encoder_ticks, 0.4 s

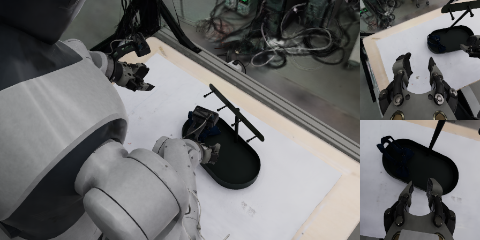R joints -76 -73 42 -91 -76 35 39, 420 -62 94, 70 9 -71, 21 -97 8, 35. L joints 97 -94 -93 -116 86 -27 -52, 416 182 213, 70 -29 -66, -38 -92 1, 40. Camera -183 -491 1186, 45 41 -79, 67 -74 0
1182,1216,2530,1015,1185,2446,2495,35,3157,981,993,726,3028,1744,1461,40

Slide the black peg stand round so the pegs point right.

1088,1178,2626,1011,1165,2556,2400,35,3177,937,1099,693,3103,1786,1424,40
